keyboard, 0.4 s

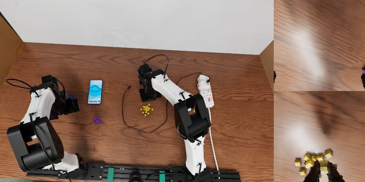R 80 834 376, -2 100 3, 97 1 25, 7. L -326 798 278, 1 100 -1, 94 0 34, 94. Camera 884, 2 89 46, 100 -2 0

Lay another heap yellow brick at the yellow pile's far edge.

R> d5 f19 s10 k3 l2 x5
